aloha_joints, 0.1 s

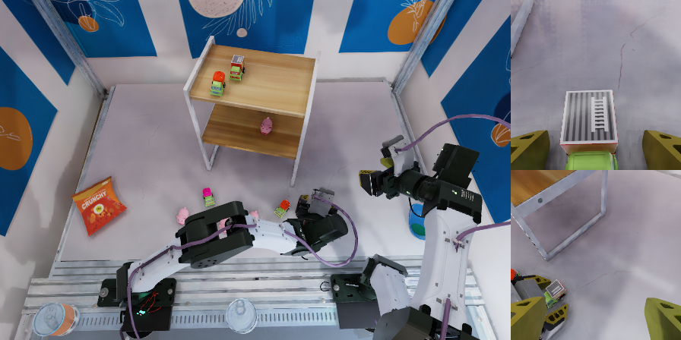R joints -28 50 48 -50 -44 -40, 248 -310 224, 71 41 -57, 49 -87 -2, 64. L joints -76 139 89 9 -49 -34, 252 -205 15, 84 -29 -45, -33 -94 -1, 59. Camera -110 -11 850, 50 0 -87, -2 -100 -1
[-1.329, 2.434, 1.555, 0.153, -0.861, -0.587, 0.63, -0.486, 0.872, 0.846, -0.875, -0.768, -0.705, 0.69]

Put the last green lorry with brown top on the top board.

[-1.329, 2.434, 1.555, 0.153, -0.861, -0.587, 0.52, -0.486, 0.872, 0.846, -0.875, -0.768, -0.705, 0.69]
